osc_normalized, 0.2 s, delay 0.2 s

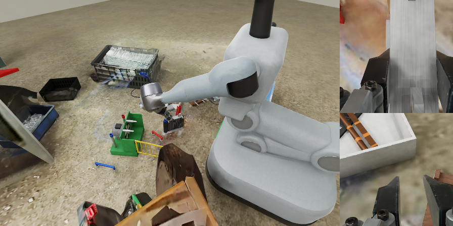R 378 -339 73, 78 -14 -61, -17 -99 2, 20. L 374 -29 108, -36 -44 -82, -77 63 0, 29. Camera -36 773 1090, 34 -62 -71, -88 -48 0

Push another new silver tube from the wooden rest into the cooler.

[-0.048, -0.016, -0.010, 0.003, -0.010, -0.065, 0.61, 0.000, 0.000, 0.000, 0.000, 0.000, 0.000, 1.00]
